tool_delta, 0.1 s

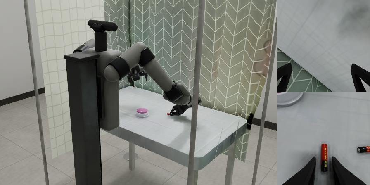R 213 805 1821, -65 65 38, 51 1 86, 25. L 10 655 1974, 30 95 11, -96 30 2, 89. Camera 824, 0 34 94, 100 0 0

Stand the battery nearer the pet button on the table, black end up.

R500501506500500499501 L500500500
